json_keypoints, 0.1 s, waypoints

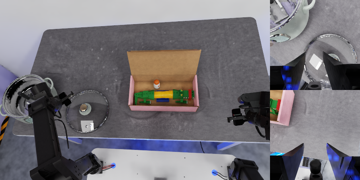R 216 -314 172, 41 6 -91, 14 -99 0, 50. L 265 470 148, 36 26 -90, 59 -81 0, 38. Camera -13 2 944, 40 14 -91, 4 -99 -13
{"right": {"points": [167.2, -320.6, 281.7, 211.1, -279.2, 172.3, 221.0, -348.6, 172.4]}, "left": {"points": [222.3, 438.7, 255.9, 282.5, 446.6, 148.5, 248.0, 493.4, 148.3]}}

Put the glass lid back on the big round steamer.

{"right": {"points": [167.3, -319.2, 282.1, 211.8, -278.2, 172.6, 221.3, -348.0, 173.0]}, "left": {"points": [212.8, 411.7, 244.9, 275.4, 413.6, 138.3, 245.7, 465.2, 138.4]}}
